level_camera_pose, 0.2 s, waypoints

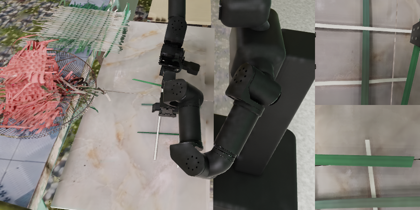R 37 1040 981, -13 99 1, -20 -2 -98, 11. L 47 1046 814, 4 92 38, 100 0 -9, 32. Camera 1110, 0 77 64, 100 0 0
R509760495487599501480498402011 L512761454504592538600500491032

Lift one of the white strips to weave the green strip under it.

R503759484486599501480498402000 L514762442503591541600500491032
